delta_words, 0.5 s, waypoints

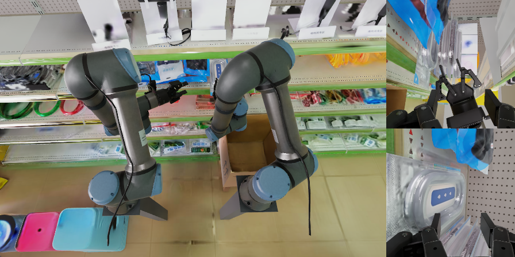R 156 876 784, -13 37 92, -6 -93 37, 49. L -57 823 670, 84 15 53, 13 -99 8, 58. Camera 953, -2 89 46, 100 2 0

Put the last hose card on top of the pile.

R right 23 down 1 near 95 tipaway 16 cw 1 tipleft 2 open 6 L right 0 tipaway 0 close 1
